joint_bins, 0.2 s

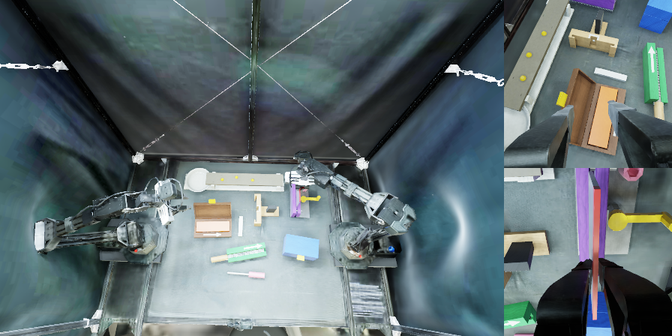R joints -43 -3 18 1 74 50, 217 -220 162, 0 0 -100, -3 -100 0, 4. L joints 20 -52 40 0 51 -1, 90 231 312, 26 -73 -63, -94 -34 0, 30. Camera -218 -1 1239, 44 -1 -90, 2 -100 2

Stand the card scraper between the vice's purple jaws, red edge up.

128 128 130 128 126 128 2 129 127 129 126 127 130 121
